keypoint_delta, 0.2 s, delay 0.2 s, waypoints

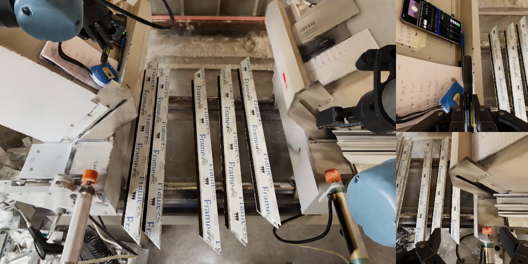R 305 458 368, -3 88 47, 100 1 3, 87. L -202 399 553, 2 92 38, 100 -2 0, 13. Camera 975, 1 80 60, 100 -2 0

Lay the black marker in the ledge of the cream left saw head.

L499505531489500498515500498
